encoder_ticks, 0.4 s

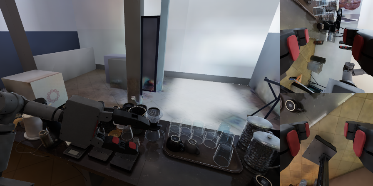R joints 92 58 57 69 -27 94 14, 276 -661 327, 0 0 -100, -81 -59 0, 106. L joints -134 -94 97 -102 -72 100 -58, 531 0 337, 3 -94 -34, 0 -34 94, 106. Torso joints 577. Base. Head 0 24. Camera 126 1 718, 91 0 -42, 0 -100 0
3093,2711,2694,2829,1742,3113,2213,106,526,983,3155,891,1226,3181,1386,106,577,0,0,2048,2048,2327

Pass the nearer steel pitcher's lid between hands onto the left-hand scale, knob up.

3093,2711,2695,2829,1742,3113,2213,106,526,983,3155,891,1226,3181,1386,106,577,17,-9,2061,2048,2326
